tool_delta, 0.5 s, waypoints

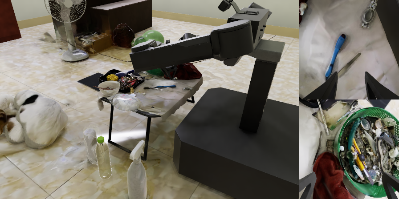R 141 548 1421, -50 81 30, 2 -34 94, 99. L 114 582 1220, 19 98 9, 49 -1 -87, 41. Camera 675, 0 52 86, 100 0 0

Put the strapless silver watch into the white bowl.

R500500500500500500499 L581530534495492542501
